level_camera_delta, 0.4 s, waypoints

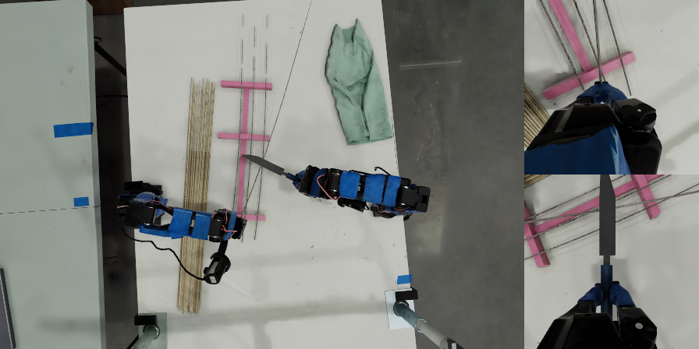R 107 725 32, -32 95 6, 44 9 89, 15. L -40 736 -85, 25 97 -4, 88 -25 -40, 3. Camera 809, 1 100 6, 100 -1 0

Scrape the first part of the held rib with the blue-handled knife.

R521505550505504497485 L501498500500500500497
